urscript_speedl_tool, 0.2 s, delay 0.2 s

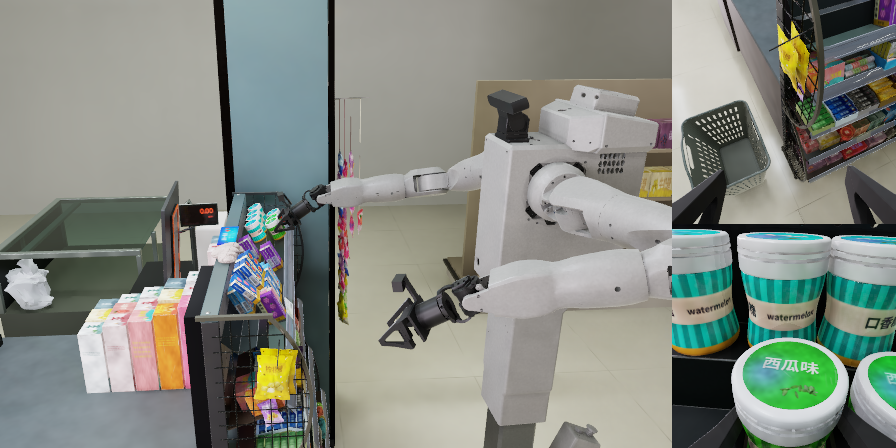R -228 788 2122, -81 57 -13, -16 0 99, 47. L 116 670 1142, -77 57 28, 34 0 94, 73. Base. Camera 846, 0 34 94, 100 0 0

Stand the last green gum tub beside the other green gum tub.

speedl(in_tool([-0.006, -0.006, 0.004, 0.00, 0.02, 0.00]), a=5) # right
rq_move(92) # right
speedl(in_tool([0.000, 0.000, 0.000, 0.00, 0.00, 0.00]), a=5) # left
rq_move(43) # left
set_base([0.000, 0.000, 0.00])
